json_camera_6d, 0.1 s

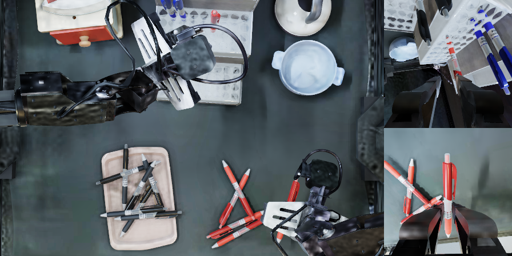R 193 168 754, -6 -3 100, 97 23 7, 9. L 16 -147 635, 63 -51 58, -45 -85 -26, 19. Camera 852, 1 -2 -100
{"right": {"position": [0.193, 0.168, 0.754], "rotation": [0.234, -0.972, -0.012, 0.970, 0.233, 0.065], "gripper": 0.009}, "left": {"position": [0.016, -0.147, 0.635], "rotation": [-0.633, 0.099, 0.768, -0.453, -0.852, -0.263], "gripper": 0.019}}

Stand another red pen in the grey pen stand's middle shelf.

{"right": {"position": [0.188, 0.152, 0.713], "rotation": [0.168, -0.979, -0.115, 0.981, 0.154, 0.117], "gripper": 0.000}, "left": {"position": [0.014, -0.126, 0.636], "rotation": [-0.688, 0.030, 0.725, -0.354, -0.886, -0.299], "gripper": 0.018}}
